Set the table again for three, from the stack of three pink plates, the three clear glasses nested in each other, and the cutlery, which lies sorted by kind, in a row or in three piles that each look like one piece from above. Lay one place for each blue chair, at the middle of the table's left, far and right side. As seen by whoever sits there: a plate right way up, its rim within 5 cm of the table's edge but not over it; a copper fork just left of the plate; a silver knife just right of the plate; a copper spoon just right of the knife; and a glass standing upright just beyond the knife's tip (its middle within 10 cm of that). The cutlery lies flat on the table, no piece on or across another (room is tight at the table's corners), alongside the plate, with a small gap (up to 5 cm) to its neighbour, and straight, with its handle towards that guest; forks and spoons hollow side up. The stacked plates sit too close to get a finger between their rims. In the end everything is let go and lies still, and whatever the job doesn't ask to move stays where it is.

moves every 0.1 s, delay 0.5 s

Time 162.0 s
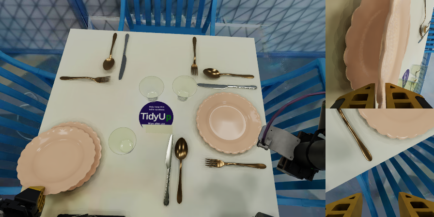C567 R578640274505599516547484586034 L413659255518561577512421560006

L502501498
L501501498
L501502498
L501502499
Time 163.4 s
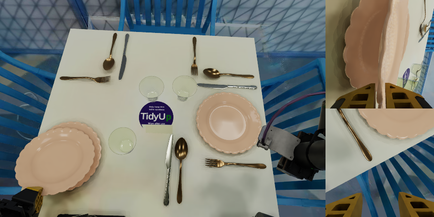C567 R578640274505599516547484586034 L413658254518562577513421560005

L516436547506492491496
L518441559508491491496
L521445574512492493496
L518448583514492496496
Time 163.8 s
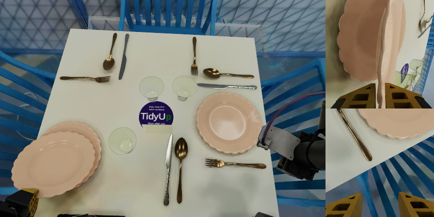C567 R578640274505599516547484586034 L414649253520566573514425564005

L521452590518495498496
L523453594520497498496
L528460594520500498496
L530466593519501497496
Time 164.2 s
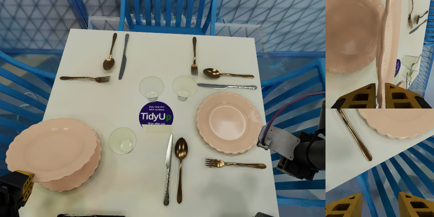C567 R578640274505599516547484586034 L420634264522570568518429568005

L533473592518503496496
L536477593517505496496
L538477593519506496496
L540472595521507496496
